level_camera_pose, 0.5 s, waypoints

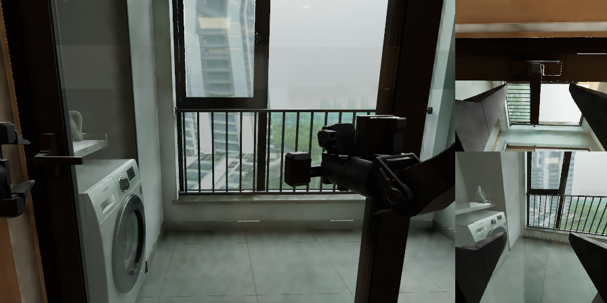R 180 134 565, -28 3 96, 96 0 28, 86. L -444 142 566, -2 4 100, 0 -100 4, 84. Camera 365, 0 20 98, 100 0 0
R545533391472503596596500528086 L389536392498504600500400504084

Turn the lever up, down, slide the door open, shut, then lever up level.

R545534391471503596596499529086 L390536389499505600500400505086
